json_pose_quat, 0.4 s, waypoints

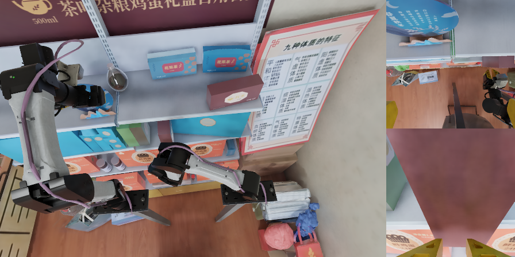R 280 94 63, 92 7 -39, 6 -100 -2, 19. L 274 298 556, 44 0 -90, 4 -100 2, 94. Camera -141 -37 1093, 47 -2 -88, -7 -100 -2
{"right": {"position": [0.280, 0.094, 0.063], "rotation": [0.027, -0.833, -0.021, -0.553], "gripper": 0.019}, "left": {"position": [0.274, 0.298, 0.556], "rotation": [0.004, 0.973, 0.020, 0.228], "gripper": 0.094}}

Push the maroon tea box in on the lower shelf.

{"right": {"position": [0.317, 0.088, 0.058], "rotation": [0.016, -0.830, -0.021, -0.558], "gripper": 0.018}, "left": {"position": [0.275, 0.298, 0.556], "rotation": [0.007, 0.974, 0.014, 0.228]}}
